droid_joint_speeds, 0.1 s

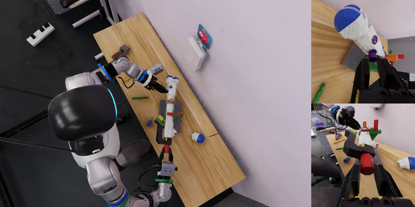R joints -11 -41 45 45 53 -50 60, 213 -110 104, 37 92 -15, 92 -39 -7, 22. L joints -9 21 15 3 -72 63 -3, 282 138 118, 65 -56 -52, 10 -61 78, 15. Camera 148 -161 1067, 8 26 -96, 95 -30 0

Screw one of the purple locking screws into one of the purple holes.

[0.00, 0.00, 0.00, 0.00, 0.00, 0.00, 0.00, 1.00, 0.07, 0.35, -0.70, -0.60, 0.92, -0.46, -0.14, 0.87]
